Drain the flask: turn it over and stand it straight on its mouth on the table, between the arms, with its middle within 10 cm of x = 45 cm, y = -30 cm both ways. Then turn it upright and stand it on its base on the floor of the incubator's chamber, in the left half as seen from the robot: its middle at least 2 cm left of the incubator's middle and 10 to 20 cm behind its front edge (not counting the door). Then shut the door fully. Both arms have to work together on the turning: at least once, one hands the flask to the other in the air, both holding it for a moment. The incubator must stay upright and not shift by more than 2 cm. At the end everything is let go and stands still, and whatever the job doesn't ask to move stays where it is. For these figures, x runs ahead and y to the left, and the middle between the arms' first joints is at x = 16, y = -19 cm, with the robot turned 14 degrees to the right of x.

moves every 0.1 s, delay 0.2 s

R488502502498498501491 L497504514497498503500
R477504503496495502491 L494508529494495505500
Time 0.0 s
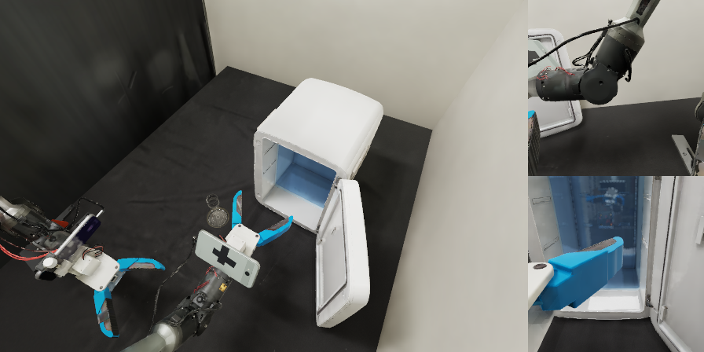C555 R502656338554498584584506446136 L437656274590500456456510411135

R470504503494494502495 L492508537492494507500
R464503504494493502488 L491505539491493506493
R459504505493492501488 L491502540490493505493
R458506504493491501495 L491504539490493506500
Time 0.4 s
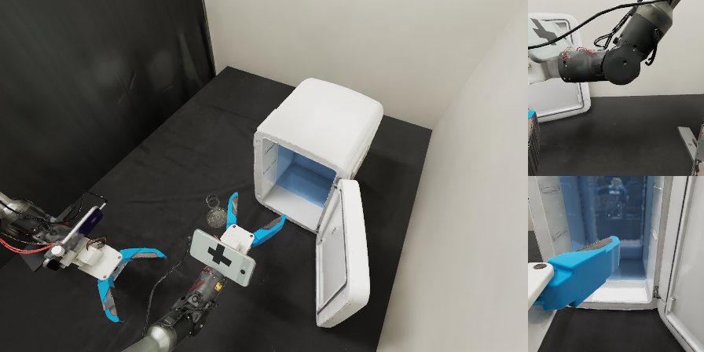C555 R494659339550505587587506450121 L435660285593505462462502407133

R460509503493492501489 L491504539489493506500
R460510503493492501489 L491504539489493505500
R461510503493491501495 L491506538490493505500
R462512503493491501489 L490506538490493505493
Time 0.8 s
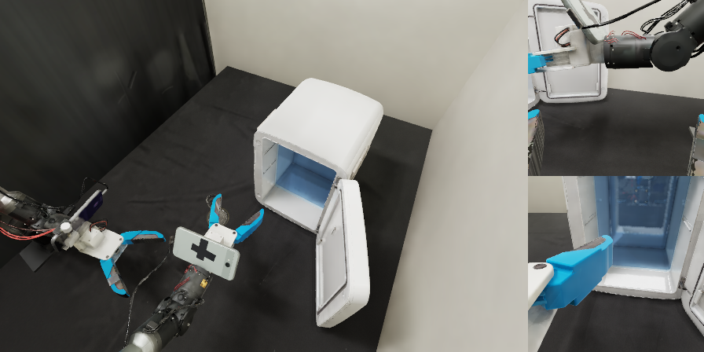C555 R482662341541513590591504458108 L433663298595508470471491405129

R462514503493491501489 L490505539489493505493
R461514504494491500495 L490506538489493505500
R461515503494491500490 L490508538489493505495
R462516503494491500490 L490508538489493505495
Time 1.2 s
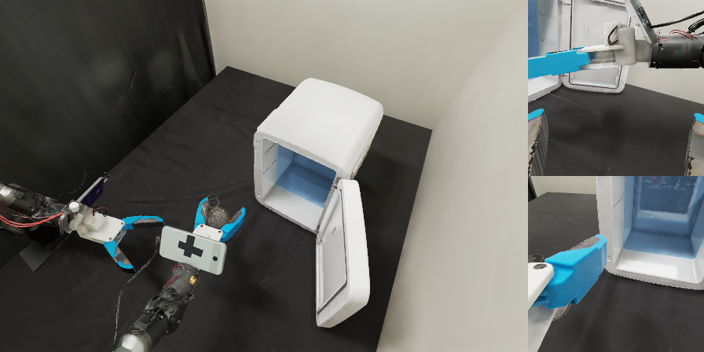C555 R468669342531523592595502468095 L429666314597511479482477404123

R465517503494492500495 L490507537489493505500
R478511501496495500500 L491506536489493504500
R489506500498497500500 L491508536489493504500
R497503500 L491508534489493504500
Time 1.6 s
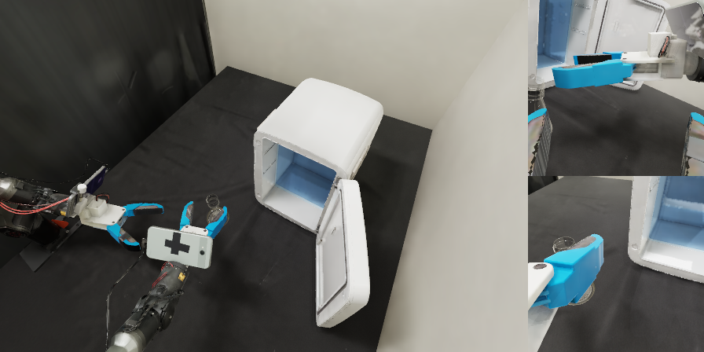C555 R457674343522528593597500477085 L426669327598515487493466406119

R499502500 L493502522492496502500
R498502500 L495500517493497500493
R498501500 L495498515494497499493
L496498514494497499500
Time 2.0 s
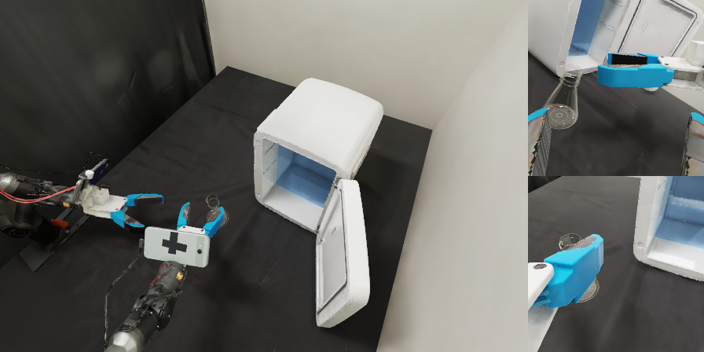C555 R456674343521529593597500478085 L424673337598519493502457410117

L497500513494498500500
L497501510495498501500
L498501507496499500500
L499499507496499500500
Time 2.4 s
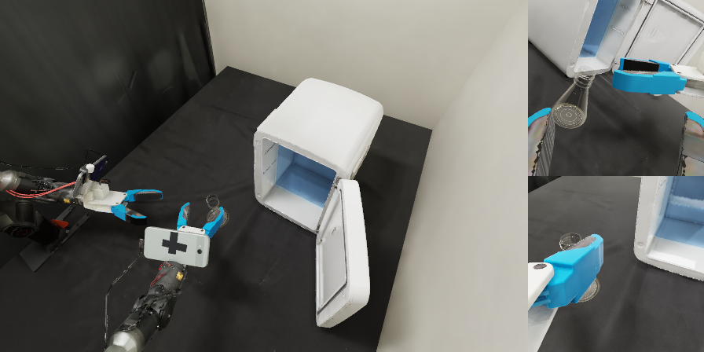C555 R456674343521529593598500478085 L422674343598520497506453412112

L499499507496499500500
L499499507496498500500
L500498506497499499500
L501497504
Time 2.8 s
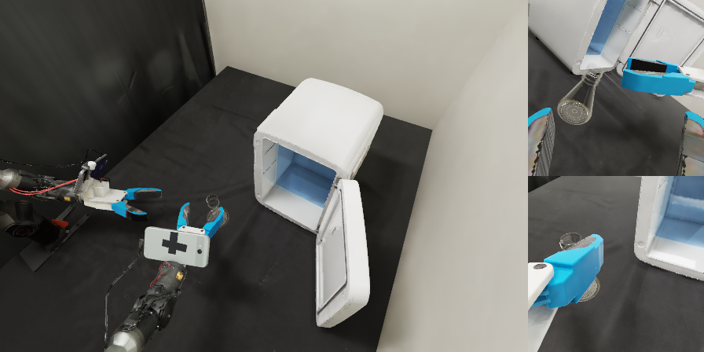C555 R456674343521529593598500478085 L421675345598521498508450414112

L501496502
L501495499
L502495499
L502494499
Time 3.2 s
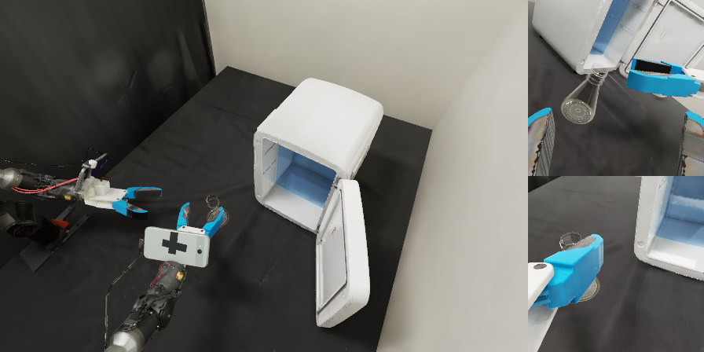C555 R456674343521529593598500478085 L421675347598521498509450414112

L502495499
L501495500
L501496500
L501498501
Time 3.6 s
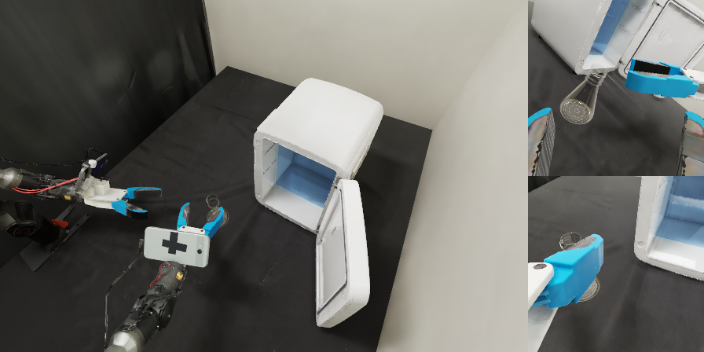C555 R456674343521529593598500478085 L421675346598520498509449414112

hold
hold
hold
hold
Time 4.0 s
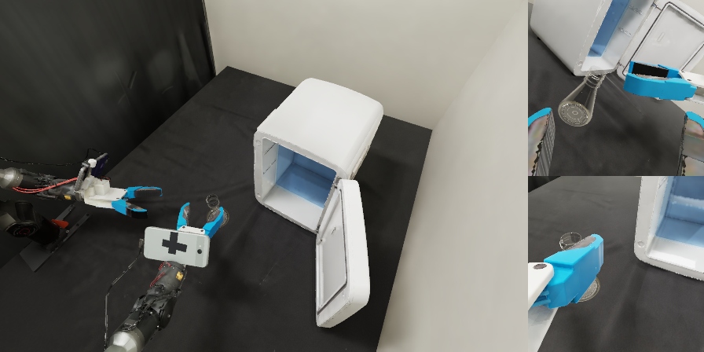C555 R456674343521529593598500478085 L422674346598519498508449415112

hold
R503507509499500500494 L500500500480496501500
R505515519498501500494 L500500500460493502500
R506518528498501500491 L500500501445490502500
R507515532500500500493 L499502500439489503500
R508512530501500499490 L499503500438489503500
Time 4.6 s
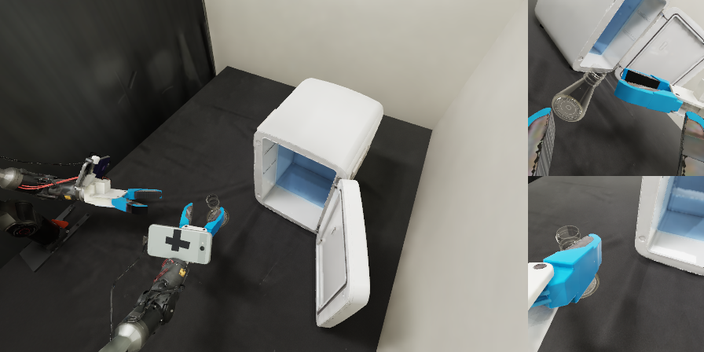C555 R457681347521533592597500478075 L422673347598519498514424436112

R507511528502501500493 L498504499437489503500
R505510524502500499492 L498504500437489503500
R505508520502500499494 L497505500437489503500
R504501513503500499492 L497504500438489503500
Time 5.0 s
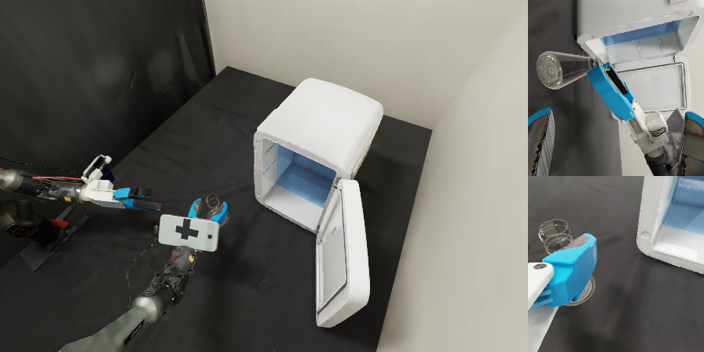C555 R458688355521535591597499478063 L422673346598519497520402501112

R503495509503500499495 L497504500438489503500
R502492506503500499460 L497504500458492503500
R501491505503500499460 L497505501478495503500
R501491504503500499460 L497505500493498502500
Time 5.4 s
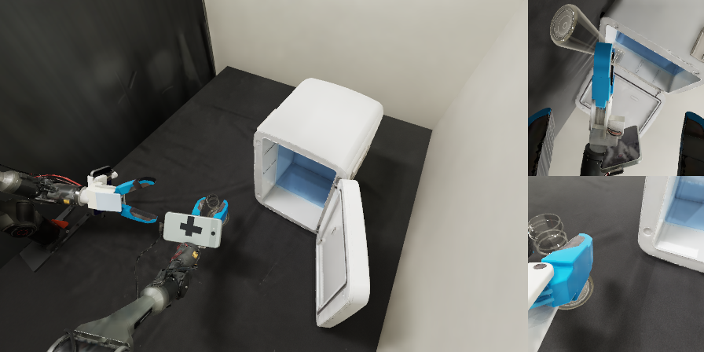C555 R459691358521535591597499478041 L422673346598519497517424562112

R501492504502500499467 L497504500498499502500
R501492504502500499467 L497503500
R501493503502500500467 L497503500
R500481501 L498503500479496502500
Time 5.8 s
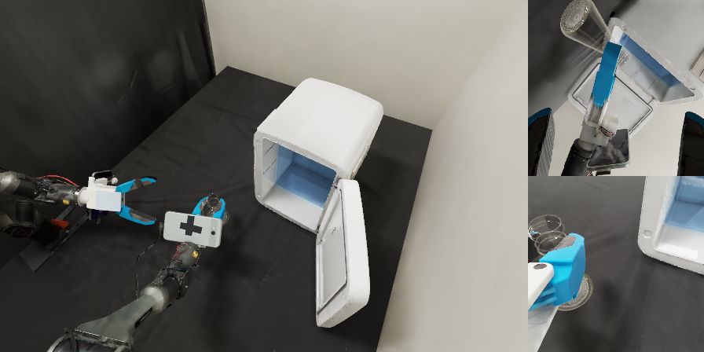C555 R459690358521534592597499478034 L422673346598520497517427566112

R499468499502501501490 L498503499460493502500
R495458492503502505490 L499503500449491502500
R492453487505502510490 L499502501448490502500
R491462485505503511469 L499501501458492502500
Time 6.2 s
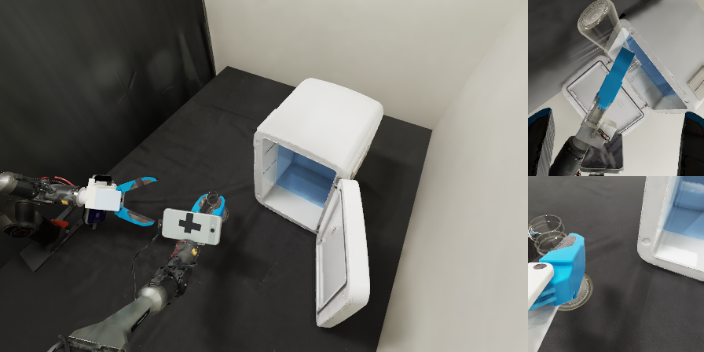C555 R459683358521533592597500477033 L422674346598520497513453587112

R487470480506503515469 L502503500475496501500
R484476475506503517469 L504505498489500500500
R488486480504502515490 L505503498497502500500
R488487481504502514490 L506501498499503499500
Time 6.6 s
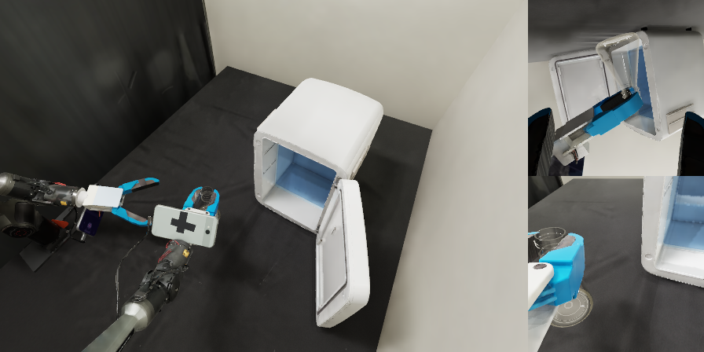C555 R456670353520528594596515475032 L421676345598521497506487599112

R488487481504502513490 L506502497501504499500
R487486480504502513490 L507501496501504498500
R491490486503501510490 L506498497501504498500
R493492488502501509490 L506497498502503498500
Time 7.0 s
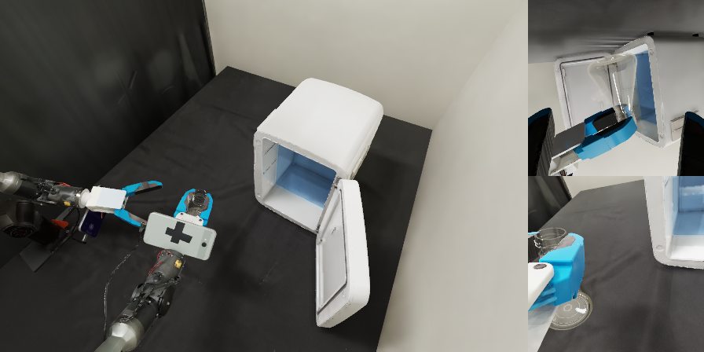C555 R452665348519525595592529474032 L423678344597522493509490599112

R494494488502501509490 L506498498502503498500
R494494488501501508490 L505499498502503498500
R493495489501500507490 L505498498502503498500
R493496490501500506490 L505497499502503498500
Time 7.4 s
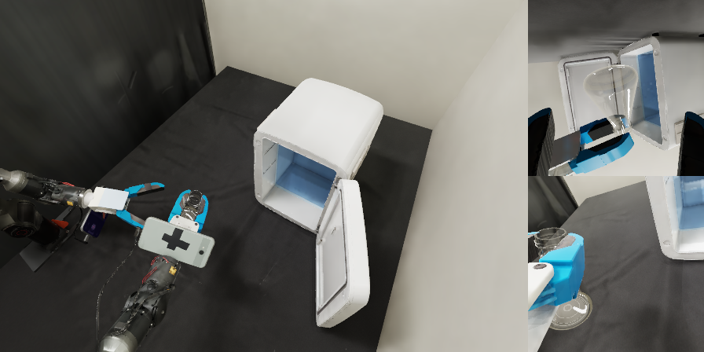C555 R451662345518524595589538474032 L424679343597522491512490599112

R493496490501500506490 L505497499502502498500
R494496490501500506490 L505498499502502498500
R494496491501500506490 L504498499502502498500
R495498493500500504490 L504497500502502498500
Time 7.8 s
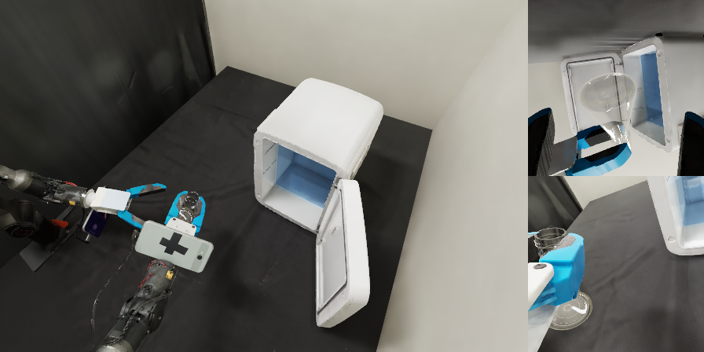C555 R449660343517523596587543474032 L424680343597522489513490599112

R497501495 L503495500502502498500
R497502496 L503495500502501498500
R498502496 L502496500
R498502496 L502495500
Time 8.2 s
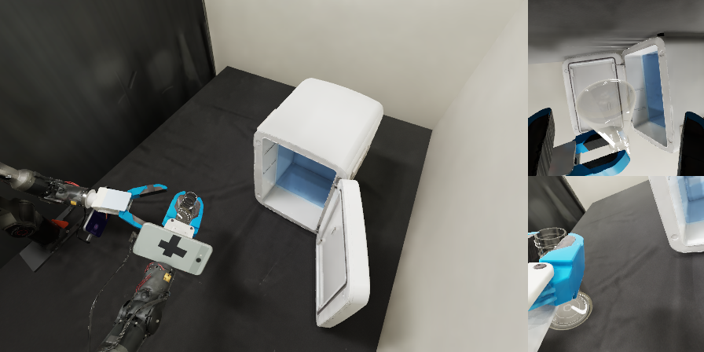C555 R449659343517522596586545475032 L425680343597522488514490598112

R498501496 L502496502
R499501497 L502497501
R499501498
hold
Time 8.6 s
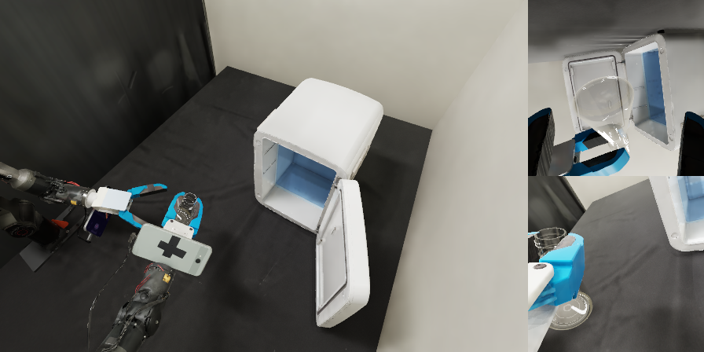C555 R448659342516523596586545475032 L425679343597520488515489598112

hold
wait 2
L513504493494499502500
L523506487490498503500
L526509486488497504500
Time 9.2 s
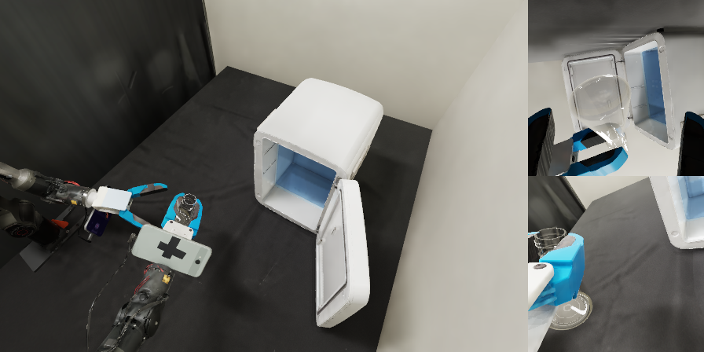C555 R448659342516523596585545474032 L426679342597520488515489598112

L523511491490497504493
L520511495493498503493
L517509496496499503500
L514507496497499502500
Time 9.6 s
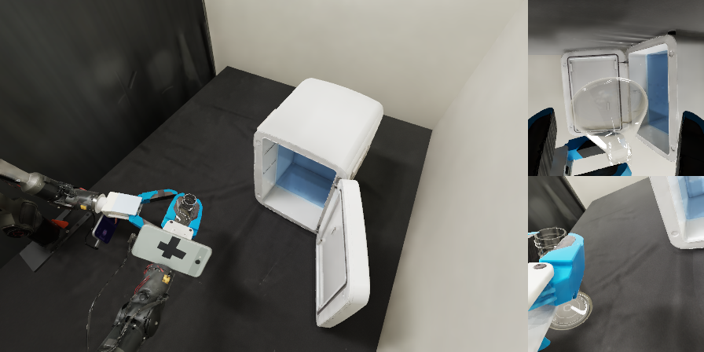C555 R448659342516523596585545474032 L435680339597521488513499599106

L511506496497499502500
L509507497498500502500
L508506497
L508506497498500502500
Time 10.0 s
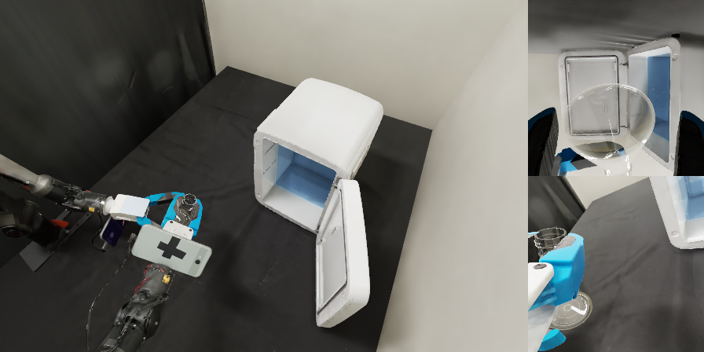C555 R448659342516523596585545474032 L439681338597521488512501599106

L507506496498500502500
L505506496498500502500
L503506497498500502460
L501505498499500502460
